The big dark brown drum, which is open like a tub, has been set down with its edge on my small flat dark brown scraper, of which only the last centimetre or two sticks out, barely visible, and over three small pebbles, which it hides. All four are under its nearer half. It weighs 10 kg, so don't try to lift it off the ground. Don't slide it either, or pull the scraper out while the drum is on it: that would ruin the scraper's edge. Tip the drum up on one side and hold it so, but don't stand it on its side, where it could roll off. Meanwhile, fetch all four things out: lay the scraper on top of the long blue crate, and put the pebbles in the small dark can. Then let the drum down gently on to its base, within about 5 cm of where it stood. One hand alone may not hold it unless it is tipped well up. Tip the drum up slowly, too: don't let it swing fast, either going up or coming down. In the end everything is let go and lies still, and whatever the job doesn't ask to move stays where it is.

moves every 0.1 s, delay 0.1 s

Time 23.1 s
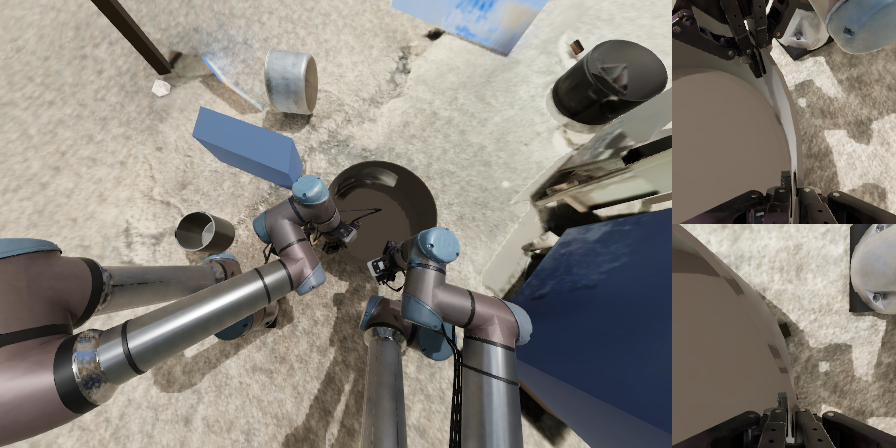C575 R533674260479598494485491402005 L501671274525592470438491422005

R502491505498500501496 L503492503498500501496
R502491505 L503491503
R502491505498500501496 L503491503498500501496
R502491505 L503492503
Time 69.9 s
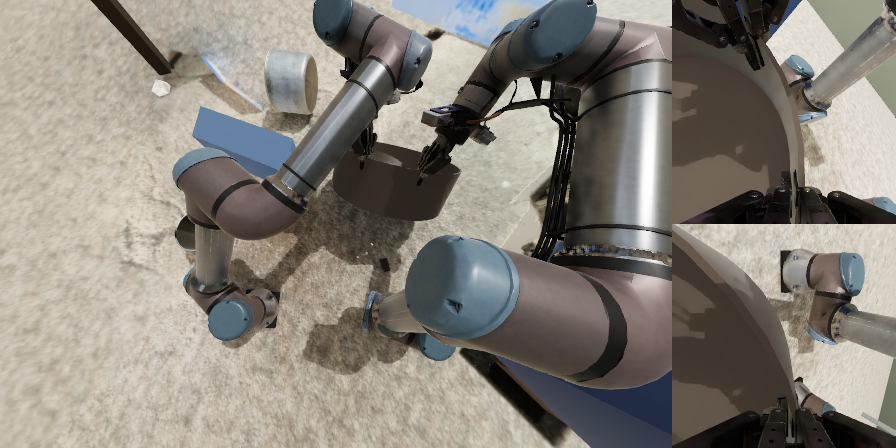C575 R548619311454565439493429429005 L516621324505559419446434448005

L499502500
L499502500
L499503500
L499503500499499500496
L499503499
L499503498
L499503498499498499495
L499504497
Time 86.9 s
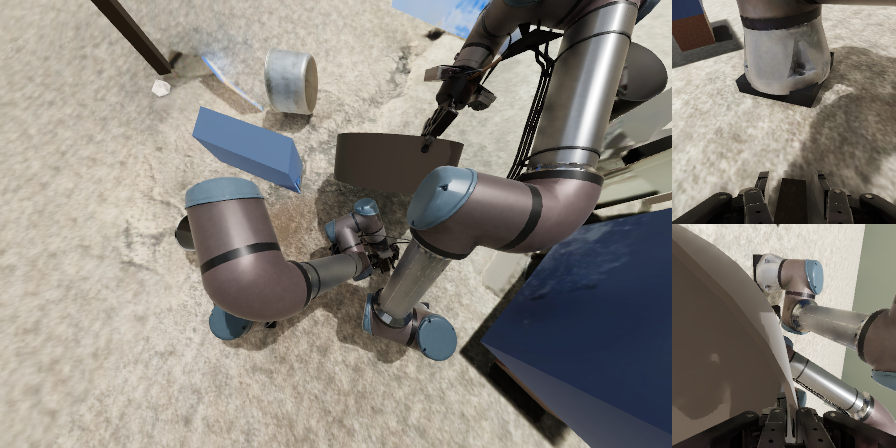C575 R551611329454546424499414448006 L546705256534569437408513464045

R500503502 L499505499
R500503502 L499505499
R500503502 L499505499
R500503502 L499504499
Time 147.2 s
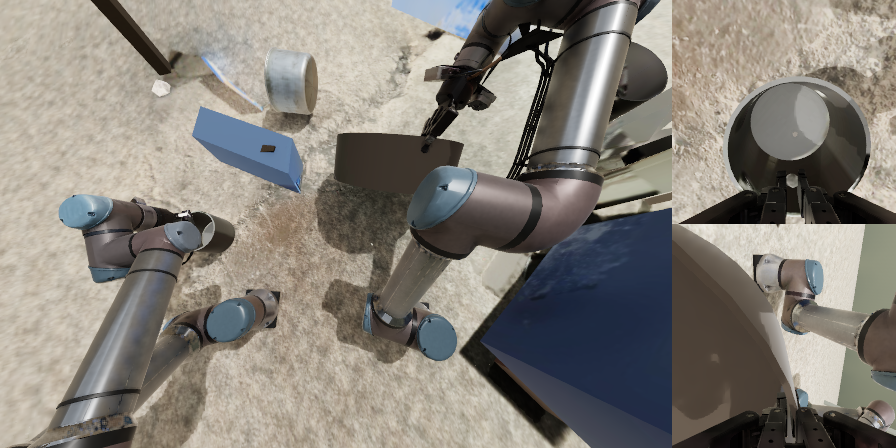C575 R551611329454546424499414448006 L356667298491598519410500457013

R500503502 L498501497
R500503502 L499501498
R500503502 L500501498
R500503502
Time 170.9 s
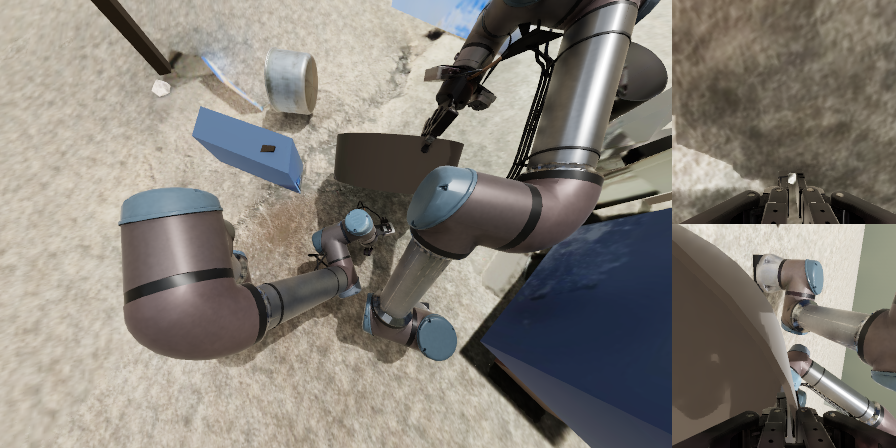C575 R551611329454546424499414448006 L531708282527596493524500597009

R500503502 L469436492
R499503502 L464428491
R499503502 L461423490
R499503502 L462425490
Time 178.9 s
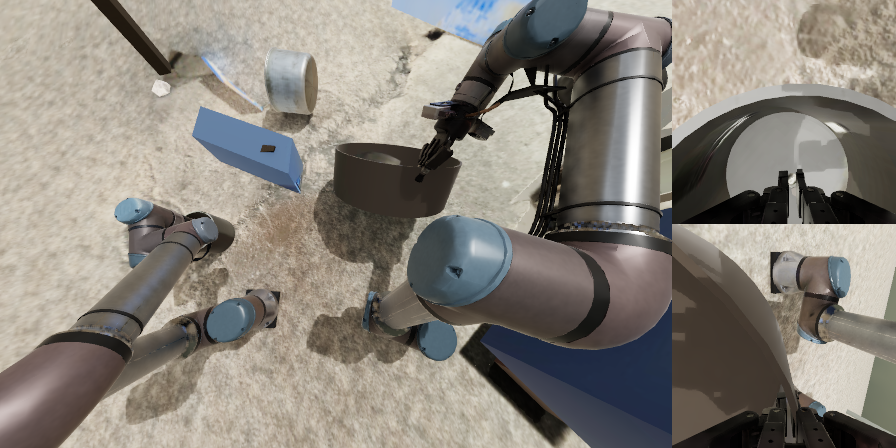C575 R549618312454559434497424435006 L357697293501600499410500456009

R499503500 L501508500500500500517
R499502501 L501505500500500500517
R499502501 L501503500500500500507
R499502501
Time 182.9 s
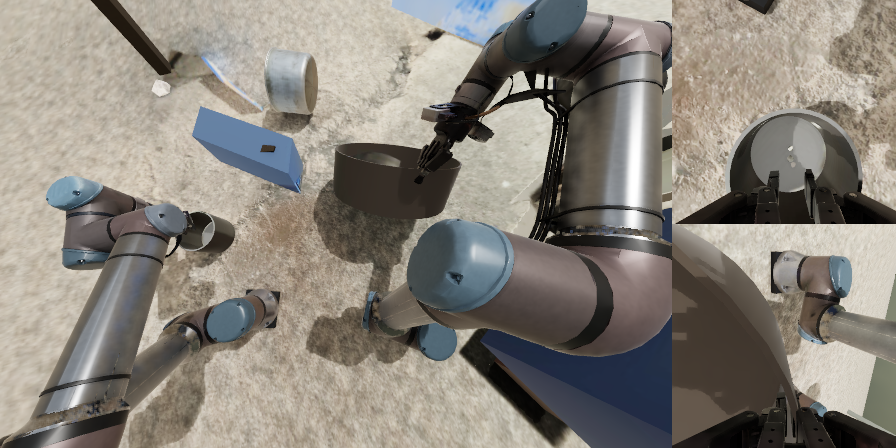C575 R549619312454559434497424435006 L359664292501600499410500456026

R499502502 L503484499
R499502502 L503485499
R499502502 L503486499
R499502502 L503487499
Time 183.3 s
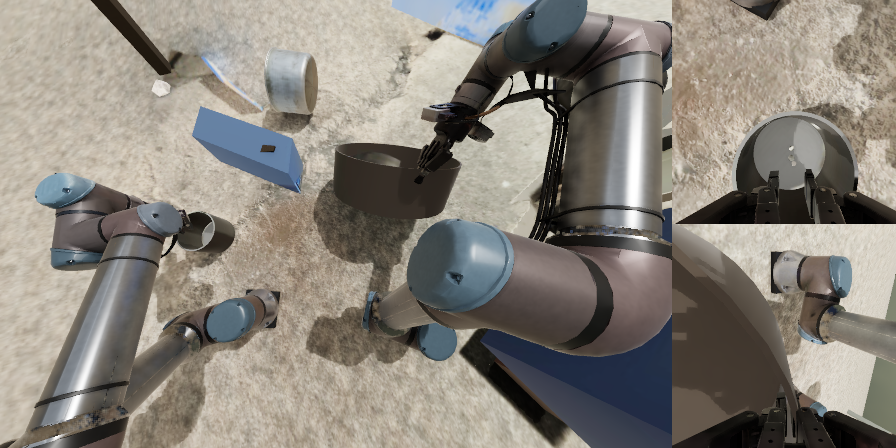C575 R549619312454559434497424435006 L360661291501600499410500456026

R499502502 L503488499
R499502502 L503488499
R500502502 L502489499
R500502502 L502490499
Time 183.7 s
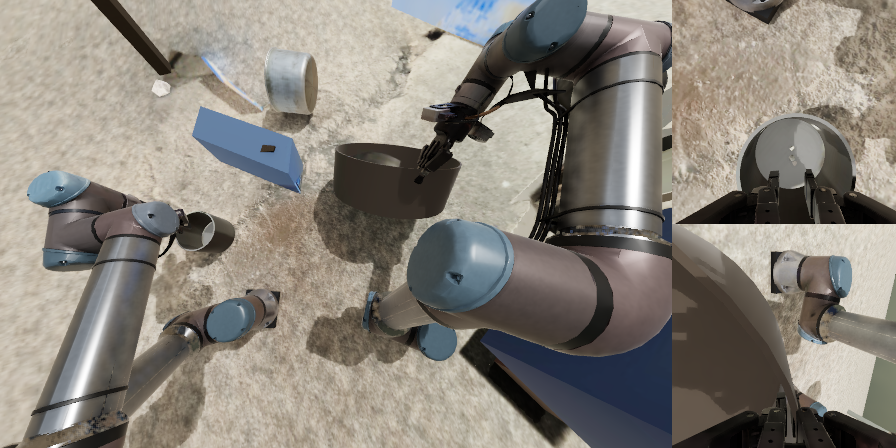C575 R549619312454559434497424435006 L360658291501600499410500456026

R500502502 L502491499
R499502502 L502491500
R499502502 L502492500
R499502502 L502493500
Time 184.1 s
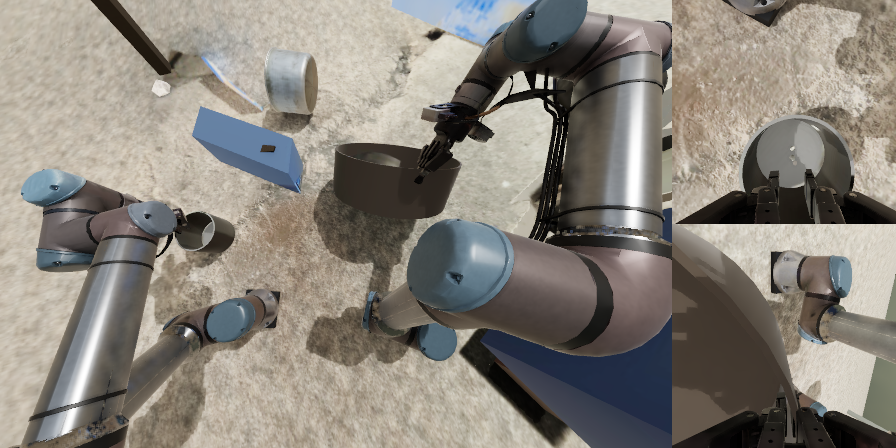C575 R549619312454559434497424435006 L361656291501600499410500456026

R499502502 L501493500
R499502502 L501494500
R499502502 L501494500
R499502502 L501494500
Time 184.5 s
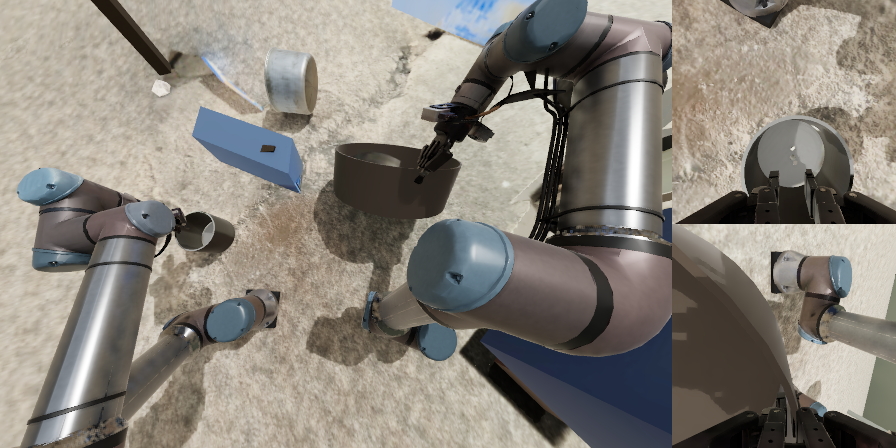C575 R549619312454559434497424435006 L361655291501600499410500456026

R499502502 L501494500
R499502502 L501494500
R499502502 L501494499
R499502502 L501494499
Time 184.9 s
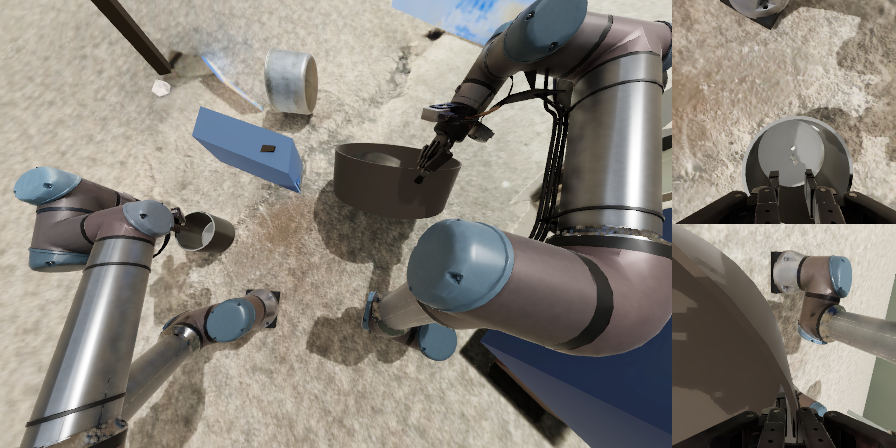C575 R549619312454559434497424435006 L361654290501600499410500456026

R499502502 L501494499
R499502502 L501494500
R499502502 L501495500
R499502502 L501496500
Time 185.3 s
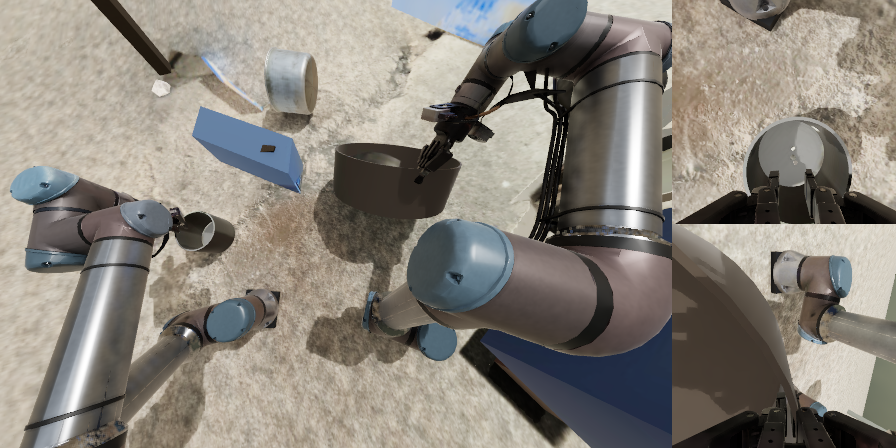C575 R549619312454559434497424435006 L362653290501600499410500456026

R499502502 L501497500
R499502502 L500498500
R499502502
R499502502
R499502502
R499502502
R499502502
R499502502
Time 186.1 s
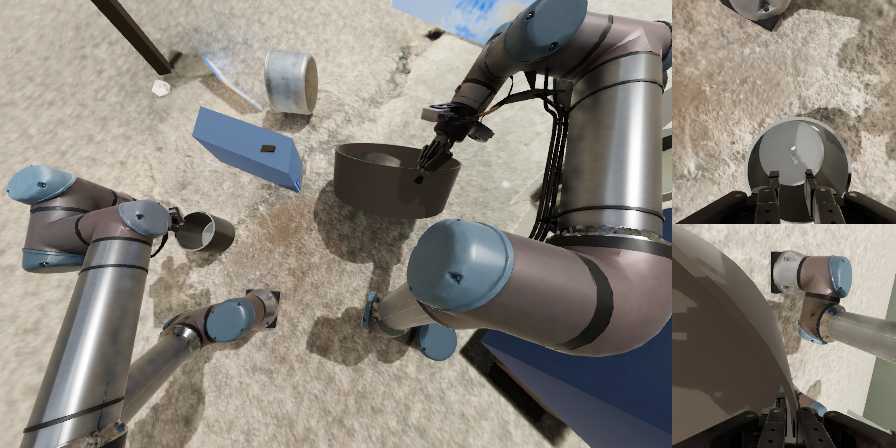C575 R549619312454559434497424435006 L362652290501600499410500456026

R499502502
R499502502 L502499503
R499502502 L509494512500499498500
R499502502 L520488525499497496500
R499502502 L534480542497494493500
R499502502 L550472557495491491500
R499502502 L567464571493489489500
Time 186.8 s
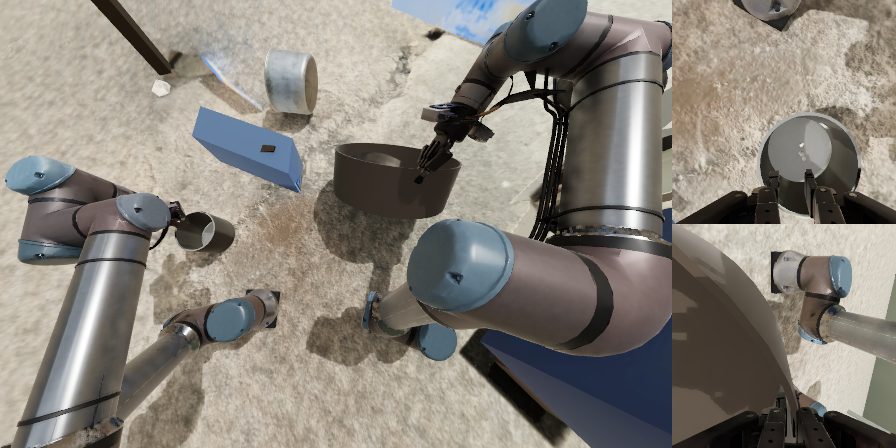C575 R549619312454559434497424435006 L366650295503600499411503454026

R499502502 L585458581490487487500
R499502502 L571467565492489490500
R499502502 L586464568489488490500
R499502502 L602462570486486490500
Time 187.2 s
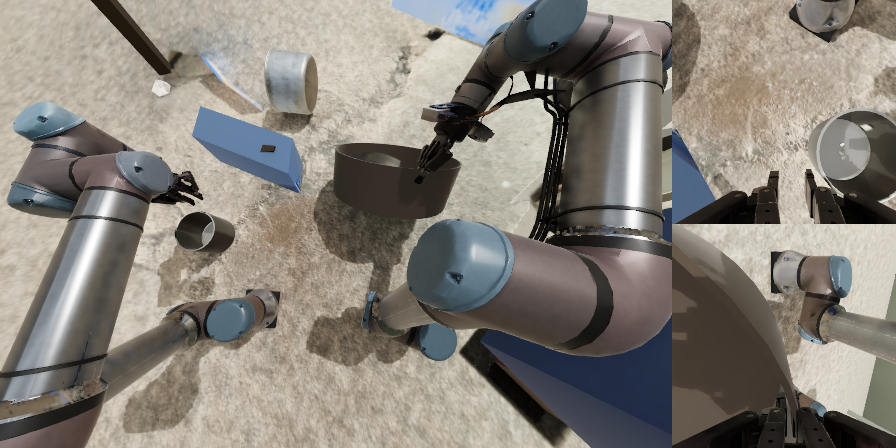C575 R549619312454559434497424435006 L382641313513599494417508445026

R499502502 L585470555488489492500
R499502502 L605466558485487492500
R499502502 L623464557482485492500
R499502502 L602471544485488494500
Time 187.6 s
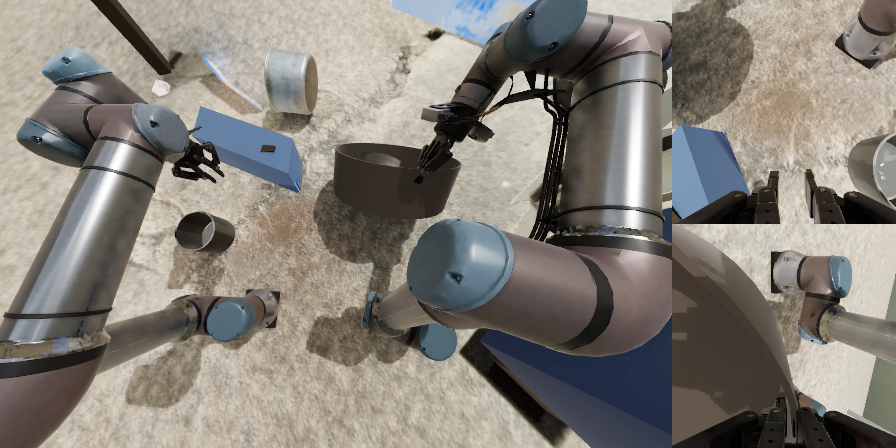C575 R549619312454559434497424435006 L408631329523596484424507435026

R499502502 L621469542481486495500
R499502502 L636469536478486497500
R499502502 L611476527481489498500
R499502502 L627475521478488500500
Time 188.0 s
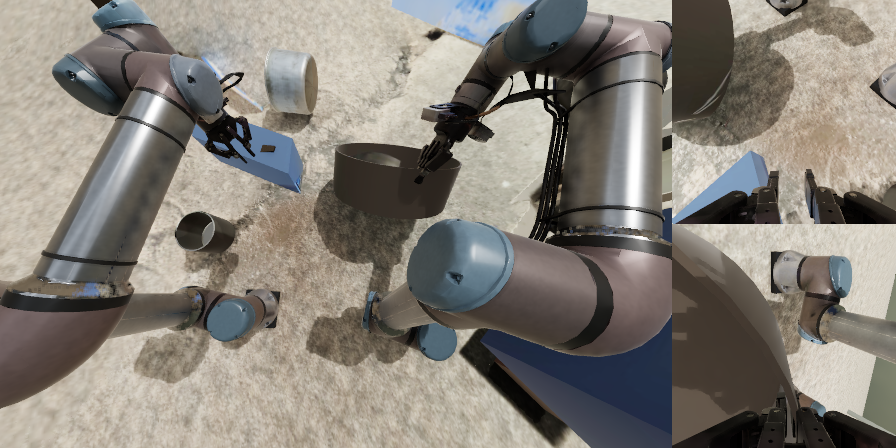C575 R549619312454559434497424435006 L437623340529591472432500426026

R499502502 L636476513476487502500
R499502502 L610481507481490502500
R499502502 L620481500479489504500
R499502502 L623483492478489506500
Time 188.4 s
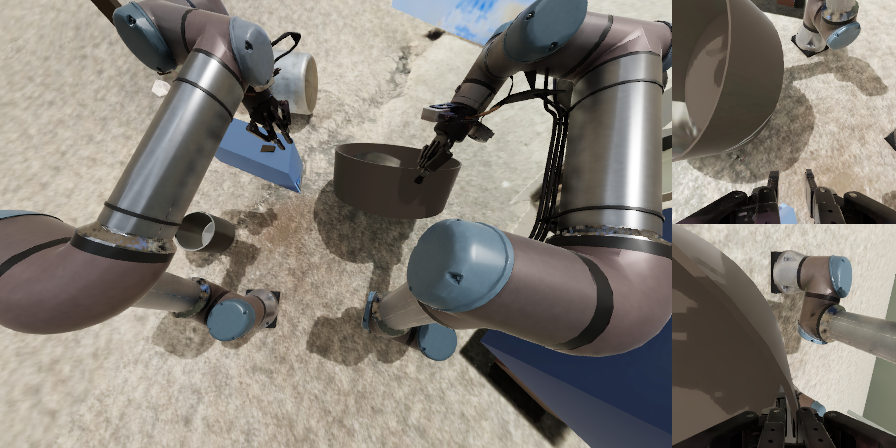C575 R549619312454559434497424435006 L465618343532586460440486422026

R499502502 L629484485477489507500
R499502502 L601488486482491506500
R499502502 L596490481483492507500
R499502502 L584493480485493507500
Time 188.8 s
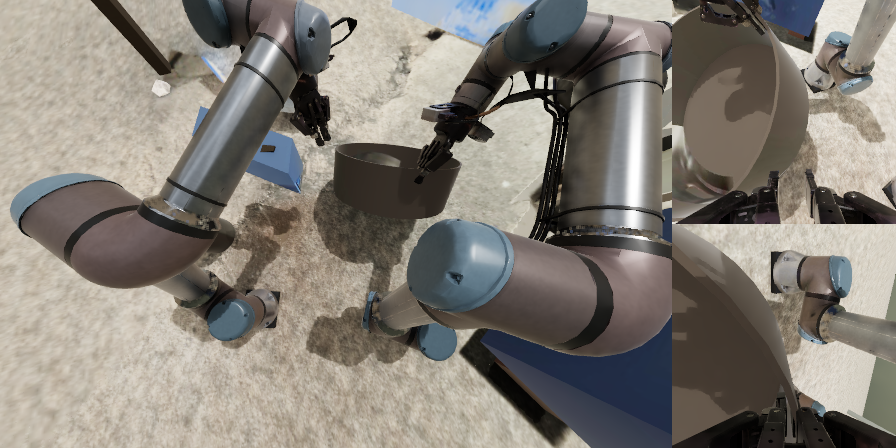C575 R549619312454559434497424435006 L493614340532580449447470421026

R499502502 L575494479486494507500
R499502502 L559496482489496506500
R499502502 L540498487492497504500
R499502502 L524500492495498503500
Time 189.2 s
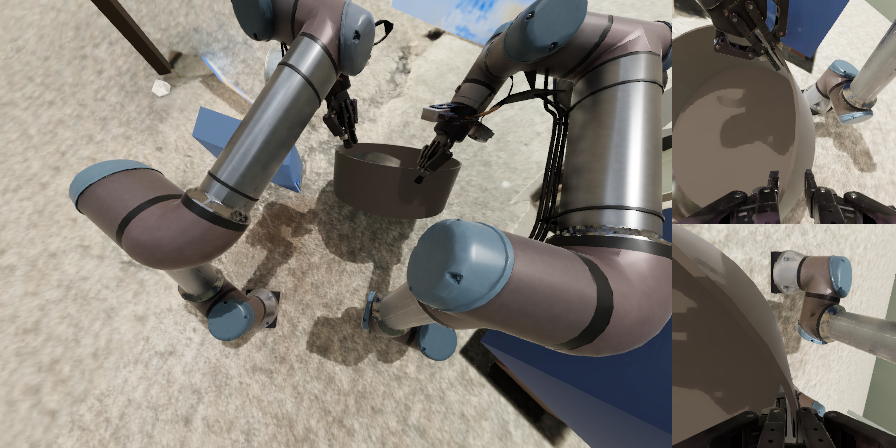C575 R549619312454559434497424435006 L509612336530575442453459422026

R499502502 L513501496497499502500
R499502502 L507502498
R499502502 L504502499
R499502502 L502502500
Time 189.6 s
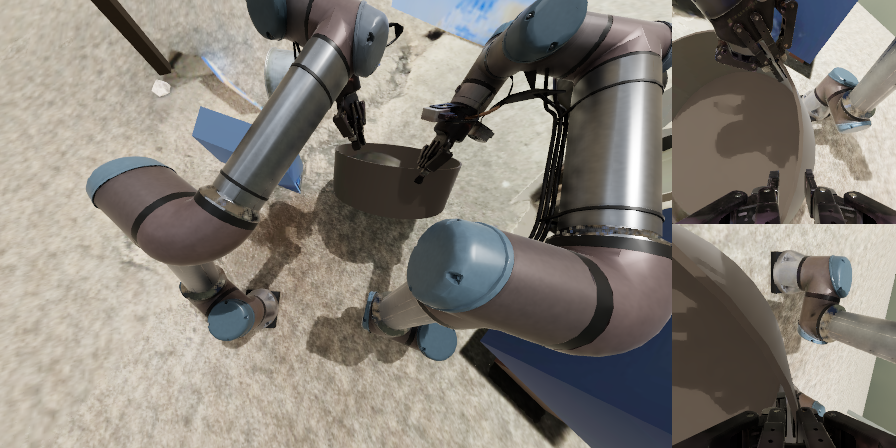C575 R549619312454559434497424435006 L512612335530575441454457422026

R499502502 L501502500
R499502502
R499502502
R499502502
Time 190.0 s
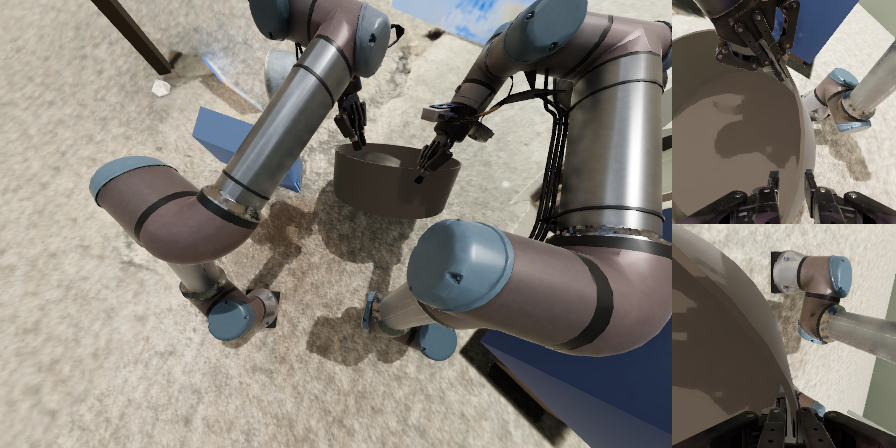C575 R549619312454559434497424435006 L513612335530574440454456423026

R499502502
R499502502
R500502502 L501504495497502500511
R500502502 L502507491494504501511
R500501501 L503511487492505501511
L504511487492505501511
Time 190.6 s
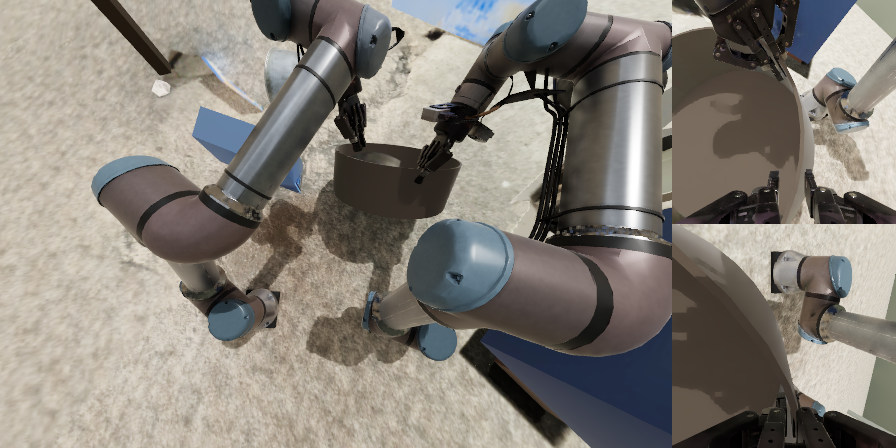C575 R549619312454559434497424435006 L513613334529573438453454424031

L504511486491505501500
L504511486491505502500
L504510487491505502500
L503509487492505502500
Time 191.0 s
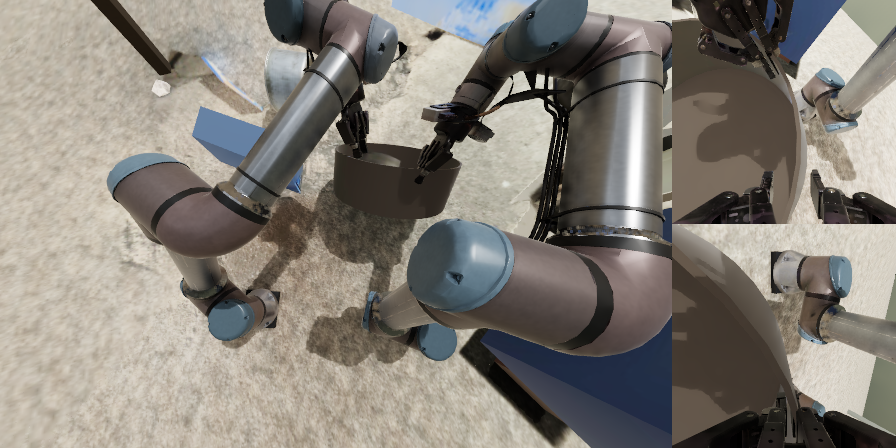C575 R549619312454559434497424435006 L514616330524568431451448431037

L503509488492505502500
L503508489493504501500
L503507490493504501500
L502506492495503501500
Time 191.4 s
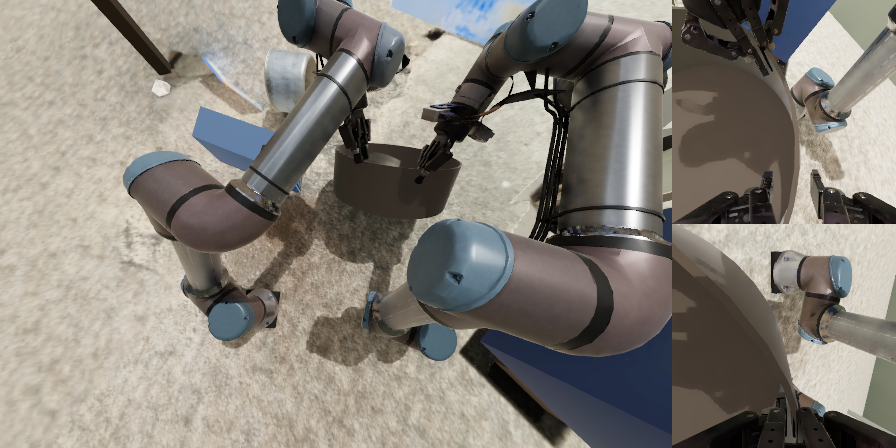C575 R549619312454559434497424435006 L514619327521564426449443436037

L502505493496502501489
L502505493497502501489
L502504493497502500489
L502504493497502500490
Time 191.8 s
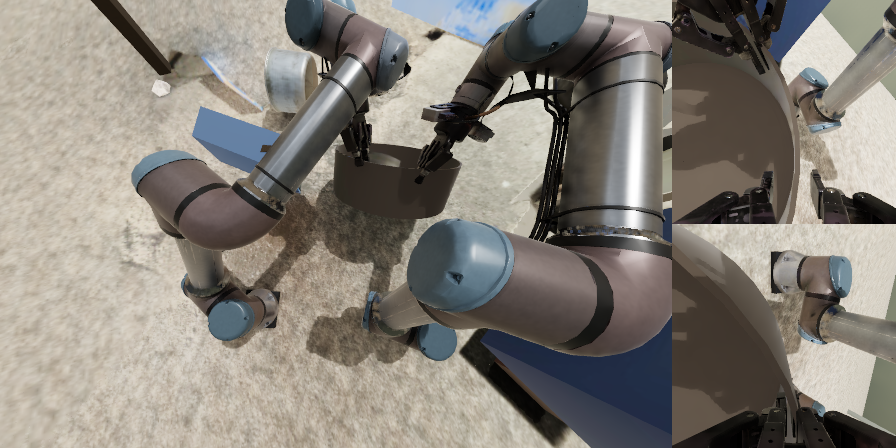C575 R549619312454559434497424435006 L515620326519562424448440439032

L501504494
L501504494
L501504495
L501504495498501501500
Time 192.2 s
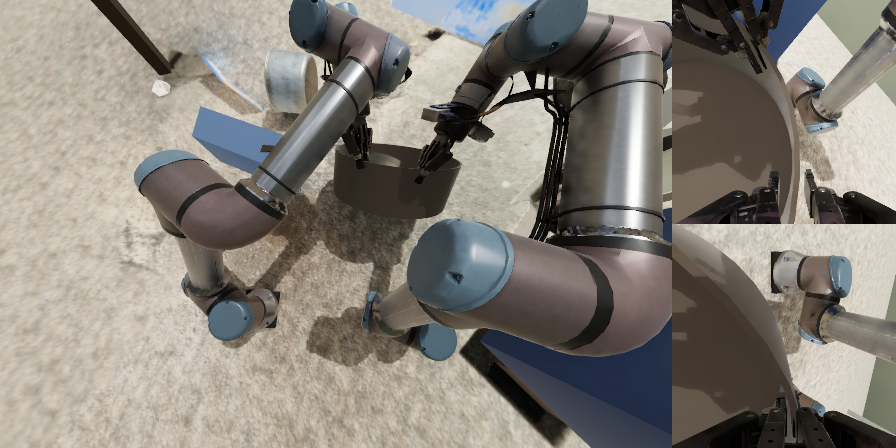C575 R549619312454559434497424435006 L515621325518560422448439441025

L501503496
L501502496
L501502496
L501503496
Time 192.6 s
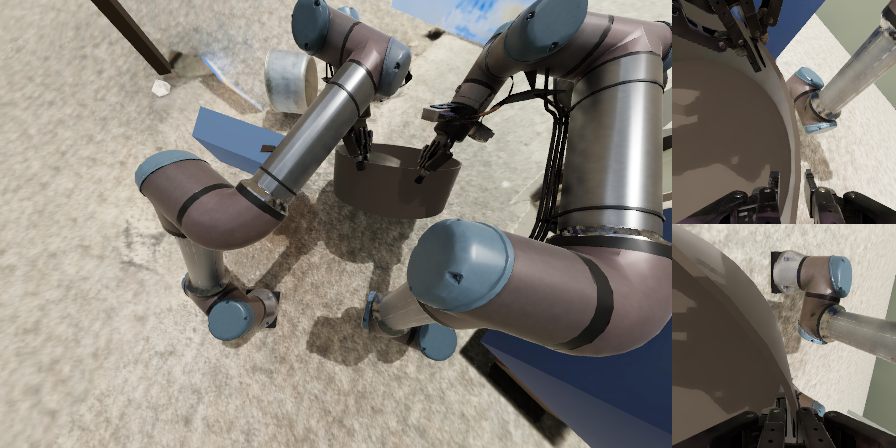C575 R549619312454559434497424435006 L515621324517560422448438442025

L501503496498501500500
L501502496
L501501496
L500502496
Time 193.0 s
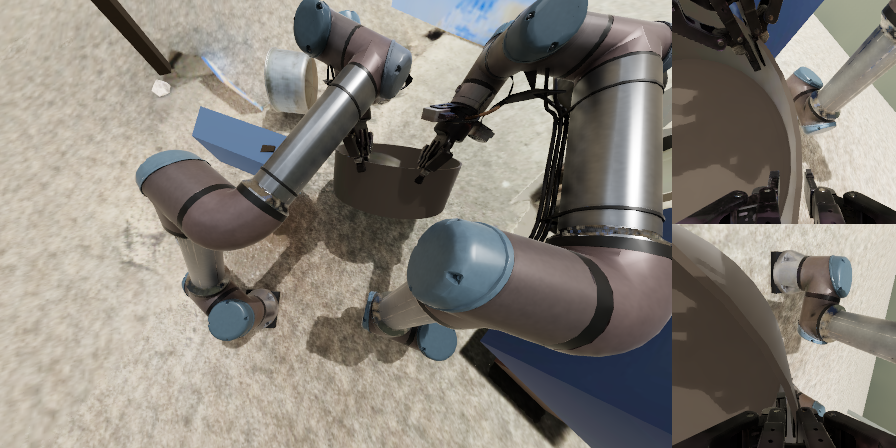C575 R549619312454559434497424435006 L515622323516559421447437443025

L501503496
L500503497499501500500
L501501498
hold
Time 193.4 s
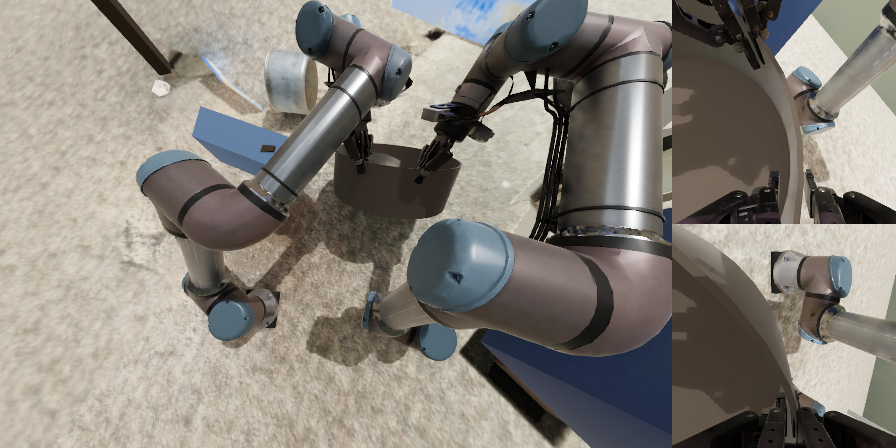C575 R549619312454559434497424435006 L515623322516558420447437443025

hold
hold
hold
hold
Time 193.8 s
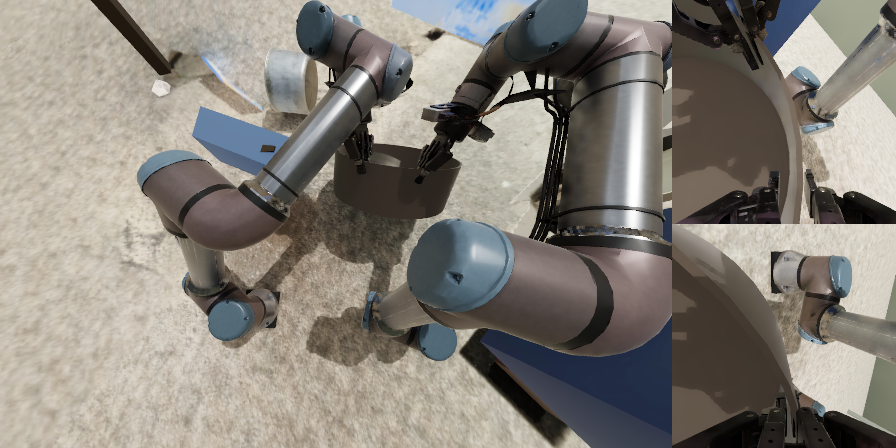C575 R549619312454559434497424435006 L516623322516558420447437444025

hold
hold
hold
L500501501
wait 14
L500500499500500500474
L500500499500500500474
L500500499500500500474
hold
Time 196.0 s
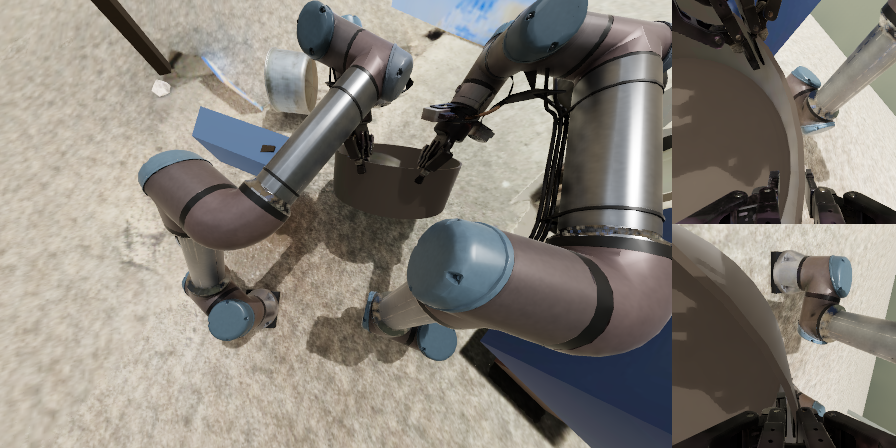C575 R549619312454559434497424435006 L516623322516558420447437444011

L500500499500500500489
hold
L500500500500500500495
L500500500500500500495
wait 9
L501500500
L501499501
L501499501500501501495
L501498502
L501498503500502501495
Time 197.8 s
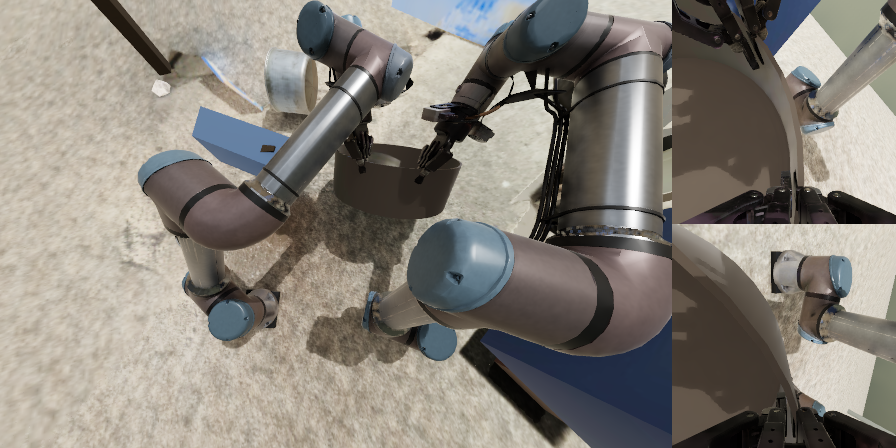C575 R549619312454559434497424435006 L516623322515558420447437444005

L501497503
L501497504500503501495
L501497504500503501496
L501497504500503501496
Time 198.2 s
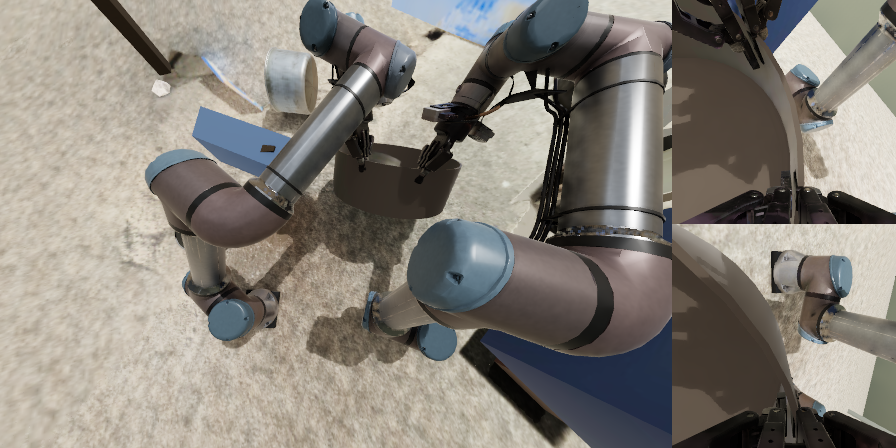C575 R549619312454559434497425434006 L516622323513558420446436445005

L502497504500503501496
L502497503500503501496
L502497503500503501496
L502497503
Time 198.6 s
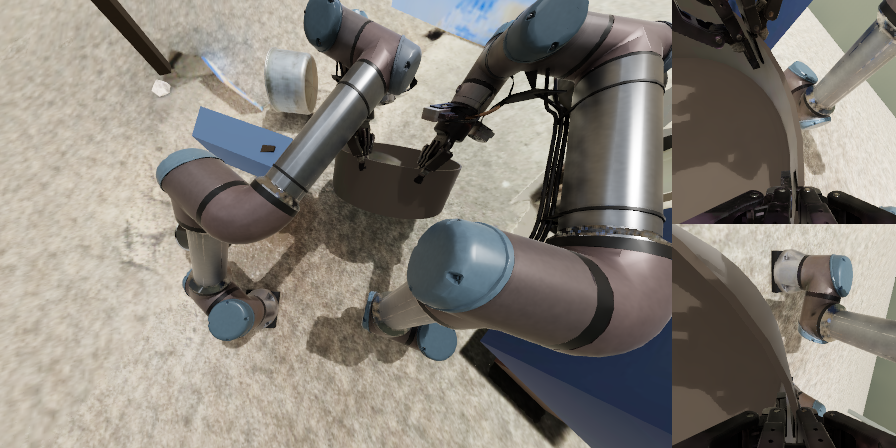C575 R549619312453559434497425434006 L516622324511558419446435446005

L502497503501502501496
L502497502
L502498501
L502498500
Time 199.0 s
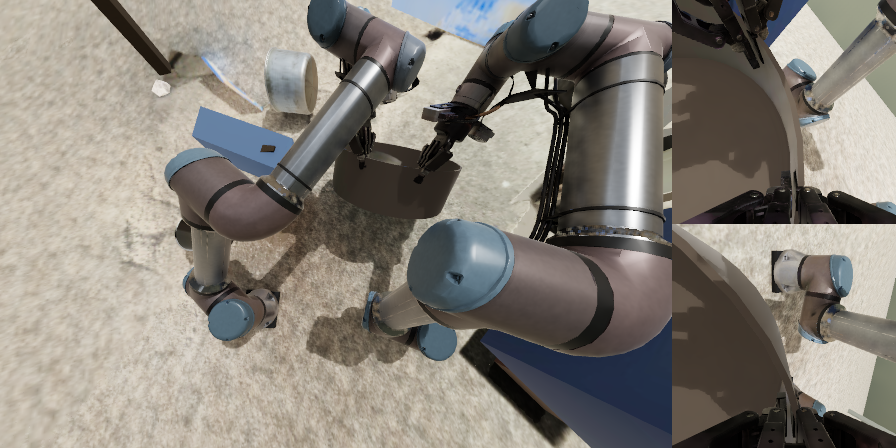C575 R549619312454559434497425434006 L516622324508559419446435447005

L502498500
L502498500
L502498500
L502498500
L502498500
R500501499 L502499499
R501502498 L502499498
R501503496502500500494 L503500497501501500496
R502503495 L503500496
R502504493503500501494 L503501495502501501496
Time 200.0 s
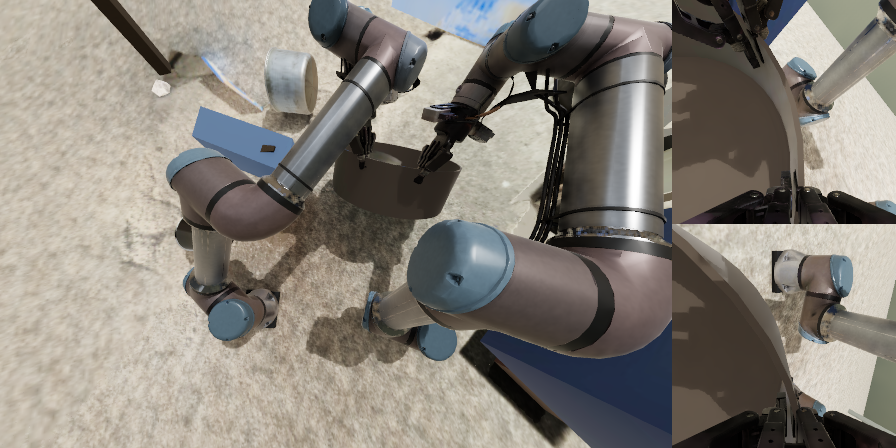C575 R549619311454560435497425434006 L516622324508559420446435447005

R503504492 L503501494
R503505491503501501494 L504502493503501501495
R503505490503501501494 L504502492504501501495
R503506489503502502494 L504502491504501501495
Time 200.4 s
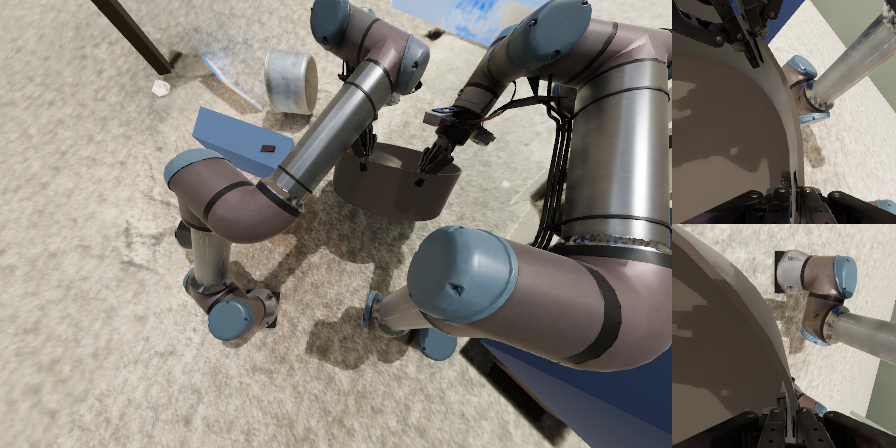C575 R549620310453561436497426432006 L516622323506560420446435447005

R503507488504502502494 L504503491504501501495
R503508487504502502494 L504503490505501501495
R503508486504502502494 L504503489505501502495
R503509485505502502494 L505504489505502502495
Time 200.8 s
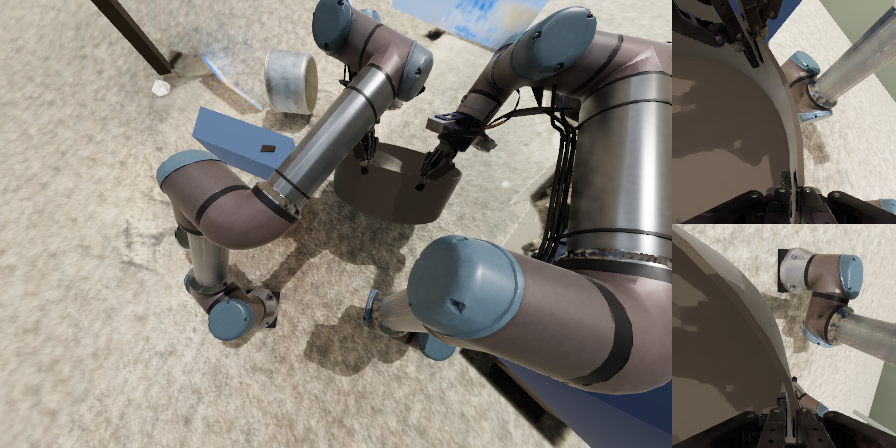C575 R550622307451562439497429430006 L517623320505563423446436445005

R503509485505502502494 L505504488505502502495
R503510485505502502494 L505504488505502502496
R503510485505501502494 L505504488505502502495
R503510485505501503494 L505504488505502502495
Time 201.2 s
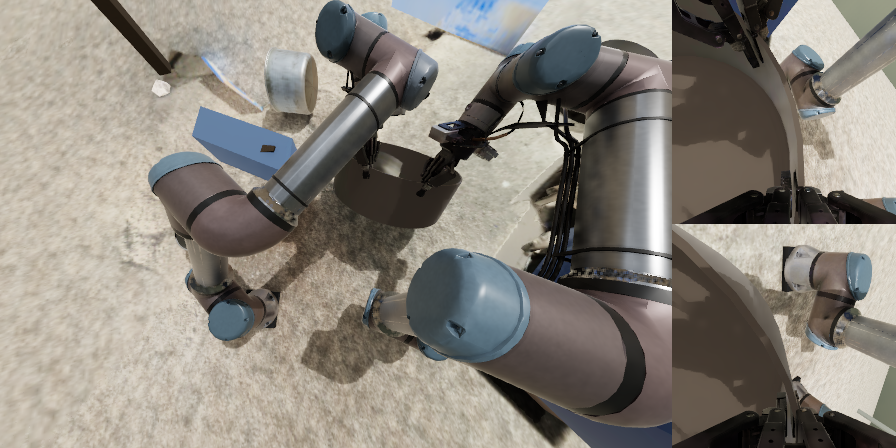C575 R551624304449564442497432427006 L518624317502566425447437443005

R503510485505501503495 L505504488505501502495
R502510485505501502495 L503505487506501501495
R500511485505501501495 L501506487506501500495
R497511484505501500495 L498508487506501499495
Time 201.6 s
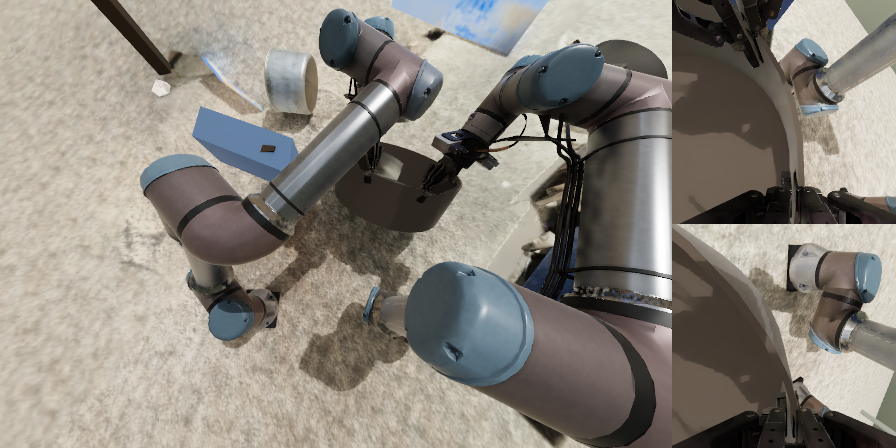C575 R552626301448565445498434425006 L519625315500569427447439441005

R495512484505501499495 L496509486506501498495
R494512484505501499495 L495510486506500498495
R494512484505501498495 L494511486505500497495
R493513484505501498495 L494511486505500497495
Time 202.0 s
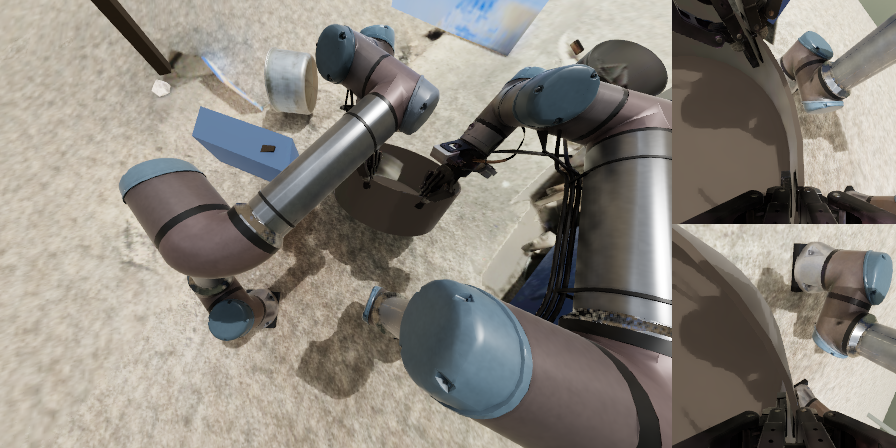C575 R551629297448568448497438422006 L518628311500572431446442439005

R493513485505501498495 L494512486505500497496
R493513485505500498495 L494512486506500497495
R493513485505500498495 L494512486506500497495
R493514485505500498495 L494512486506500497495
